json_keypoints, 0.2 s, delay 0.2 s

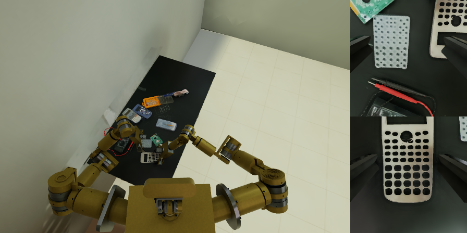R 331 108 9, 1 50 -86, 100 -2 0, 79. L 413 183 48, 1 -21 -98, -100 -1 -1, 90. Camera -113 -6 1324, 51 -2 -86, -3 -100 1
{"right": {"points": [330.1, 47.2, 112.6, 282.0, 108.6, 8.9, 380.9, 106.4, 8.9]}, "left": {"points": [411.7, 207.6, 165.5, 358.1, 182.3, 47.6, 467.9, 183.1, 48.6]}}

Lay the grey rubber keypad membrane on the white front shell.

{"right": {"points": [330.1, 47.4, 113.0, 280.5, 109.1, 9.5, 382.3, 107.0, 9.5]}, "left": {"points": [443.8, 184.1, 145.6, 388.4, 186.6, 25.6, 499.3, 181.0, 25.6]}}
